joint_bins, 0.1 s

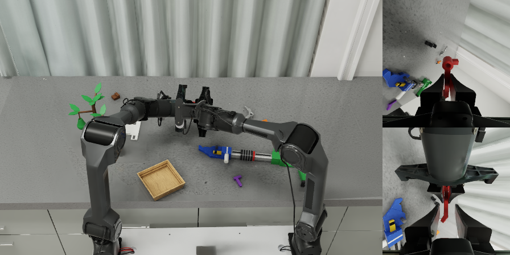R joints 55 100 -82 -54 51 -3, 355 4 157, 81 5 -59, 59 -9 80, 29. L joints -19 101 -67 -89 43 -9, 395 17 126, 39 -84 -38, 59 -9 80, 10. Camera -653 64 1065, 71 -2 -70, -2 -100 0

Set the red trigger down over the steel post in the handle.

126 129 130 127 125 129 75 128 128 128 128 128 128 0
